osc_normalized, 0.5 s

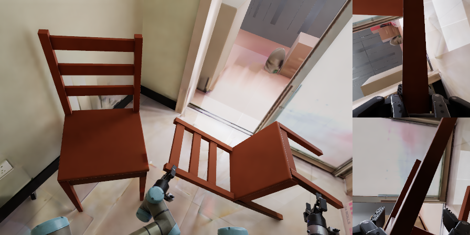R 360 -879 488, 88 -45 -16, -17 2 -99, 87. L 567 -176 360, 86 -49 -16, 5 39 -92, 37. Camera -10 8 1447, 66 -15 -74, -5 -99 16

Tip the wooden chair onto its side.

[0.000, 0.000, 0.000, 0.000, 0.000, 0.000, -1.00, -0.039, 0.051, -0.146, -0.044, 0.011, 0.014, 1.00]
